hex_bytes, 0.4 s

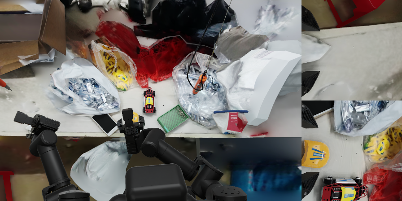R -95 1321 385, -11 77 63, 98 0 18, 86. L -611 1360 350, -62 77 15, 23 0 97, 80. Camera 1374, 0 94 34, 100 0 0

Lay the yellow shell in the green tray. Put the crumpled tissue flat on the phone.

8058338238247FD7DD3528027F680D80080080042F
